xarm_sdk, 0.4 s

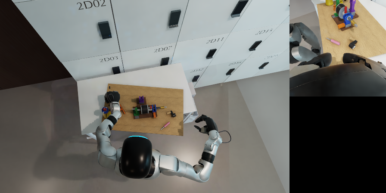R 237 -317 156, 15 80 -58, 97 -23 -7, 20, tips -26 72 134, -26 97 126, -55 42 57. L 386 223 22, 4 21 -98, 100 -6 3, 39, tips 28 58 129, 33 107 128, 56 43 50. Camera -14 -21 1181, 36 2 -93, 8 -100 1
right.set_servo_cartesian([236.7, -317.2, 156.5, -173.3, -54.4, 71.4])
right.set_gripper_position(175)
right.move_thumb(-26.3, 72.0, 134.2)
right.move_index(-26.1, 97.5, 126.2)
right.move_middle(-55.4, 41.8, 56.7)
left.set_servo_cartesian([386.0, 223.1, 22.2, 178.3, -12.4, 86.7])
left.set_gripper_position(349)
left.move_thumb(28.2, 58.1, 128.9)
left.move_index(33.1, 107.4, 128.1)
left.move_middle(56.3, 42.6, 50.0)

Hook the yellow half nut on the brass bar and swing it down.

right.set_servo_cartesian([236.7, -317.2, 156.5, -173.2, -54.3, 71.3])
right.set_gripper_position(228)
right.move_thumb(-26.2, 72.6, 134.1)
right.move_index(-26.0, 96.9, 126.1)
left.set_servo_cartesian([382.3, 223.6, 16.6, 179.0, -12.2, 86.7])
left.set_gripper_position(314)
